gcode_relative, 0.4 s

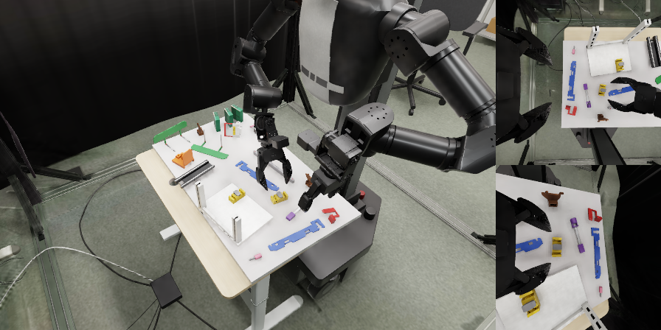R 242 30 49, 8 49 -87, 99 -16 0, 80. L 279 257 203, 0 -14 -99, -100 0 0, 92. Camera 788 645 964, -40 -59 -70, -83 56 0

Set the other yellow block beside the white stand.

T1 G91 G1 X0.5 Y4.8 Z-6.8 A0.6 B0.0 C-0.5 S79.7
